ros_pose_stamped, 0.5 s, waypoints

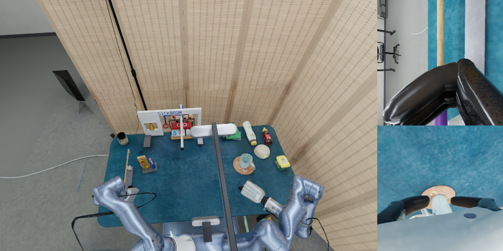R 273 -257 204, 42 0 -91, 44 87 20, 28, tips -6 96 116, -23 116 144, -25 79 89, -39 79 74, -58 82 68. L 330 496 99, 28 74 -61, 4 -64 -77, 17, tips 2 98 117, 24 114 142, 24 77 86, 39 75 74, 56 75 66. Camera -57 62 1249, 62 -1 -79, -5 -100 -3
right_pose: {position: {x: 0.2734, y: -0.2566, z: 0.2044}, orientation: {x: 0.245, y: 0.946, z: 0.055, w: 0.206}}
right_gripper: {position: 0.0279}
right_thumb: {thumb_x: -0.0063, thumb_y: 0.0956, thumb_z: 0.1162}
right_index: {index_x: -0.0226, index_y: 0.1164, index_z: 0.1437}
right_middle: {middle_x: -0.0247, middle_y: 0.0790, middle_z: 0.0886}
right_ring: {ring_x: -0.0391, ring_y: 0.0793, ring_z: 0.0738}
right_little: {little_x: -0.0575, little_y: 0.0822, little_z: 0.0679}
left_pose: {position: {x: 0.3303, y: 0.4964, z: 0.0987}, orientation: {x: -0.896, y: 0.045, z: -0.138, w: 0.421}}
left_gripper: {position: 0.0174}
left_thumb: {thumb_x: 0.0021, thumb_y: 0.0984, thumb_z: 0.1167}
left_index: {index_x: 0.0236, index_y: 0.1136, index_z: 0.1423}
left_middle: {middle_x: 0.0241, middle_y: 0.0773, middle_z: 0.0863}
left_ring: {ring_x: 0.0395, ring_y: 0.0749, ring_z: 0.0743}
left_little: {little_x: 0.0563, little_y: 0.0754, little_z: 0.0658}

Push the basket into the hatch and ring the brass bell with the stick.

right_pose: {position: {x: 0.2735, y: -0.2565, z: 0.2045}, orientation: {x: 0.245, y: 0.946, z: 0.055, w: 0.206}}
right_gripper: {position: 0.0317}
right_thumb: {thumb_x: -0.0061, thumb_y: 0.0961, thumb_z: 0.1153}
right_index: {index_x: -0.0225, index_y: 0.1161, index_z: 0.1436}
left_pose: {position: {x: 0.3281, y: 0.5019, z: 0.0849}, orientation: {x: -0.895, y: 0.050, z: -0.140, w: 0.421}}
left_gripper: {position: 0.0000}
left_thumb: {thumb_x: 0.0022, thumb_y: 0.0982, thumb_z: 0.1171}
left_index: {index_x: 0.0236, index_y: 0.1130, index_z: 0.1421}
